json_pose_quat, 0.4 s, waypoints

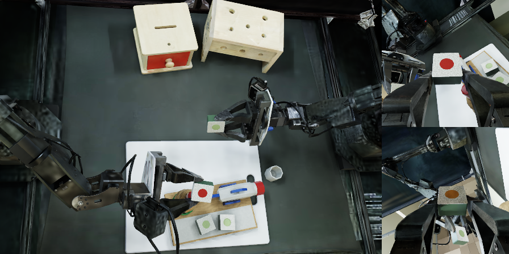R -11 5 177, -3 99 -10, -39 -10 -92, 36. L -159 71 207, 0 -97 -24, -83 13 -54, 36. Camera -252 200 863, 32 -18 -93, -6 -98 17
{"right": {"position": [-0.011, 0.005, 0.177], "rotation": [0.655, -0.729, 0.139, 0.143], "gripper": 0.036}, "left": {"position": [-0.159, 0.071, 0.207], "rotation": [0.292, 0.371, -0.694, 0.544], "gripper": 0.036}}

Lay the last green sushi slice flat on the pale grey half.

{"right": {"gripper": 0.025}, "left": {"position": [-0.216, 0.054, 0.197], "rotation": [0.333, 0.467, -0.683, 0.452], "gripper": 0.025}}
